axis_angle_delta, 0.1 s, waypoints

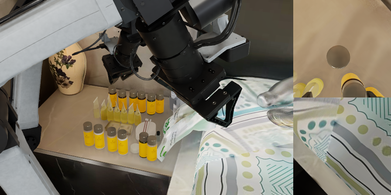R 276 -185 315, 51 2 -86, 3 -100 0, 98. L 333 290 121, -3 47 -88, 100 7 0, 38. Camera -34 -539 615, 42 74 -53, 87 -49 0

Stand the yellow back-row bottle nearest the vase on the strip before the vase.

right position: 0.0 0.0 0.0
left position: -0.1 0.6 -0.1; rotation: 0.86 0.47 0.19 1.5
